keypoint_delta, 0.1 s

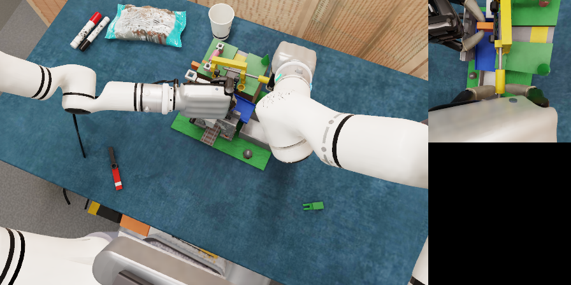R 128 567 321, -31 95 -5, 32 15 93, 13, tips -4 79 123, -2 117 129, -9 86 77, -27 86 72, -46 90 69. L 21 598 323, 38 53 75, 90 -3 -44, 10, tips -2 79 131, 0 115 139, 10 86 85, 28 87 81, 46 93 78. Camera 767, 0 95 30, 100 0 0

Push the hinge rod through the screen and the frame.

R499499497506502517497498493t500499500i500499500m500500500 L500500500491499504509499495t500500500i500500500l500500500
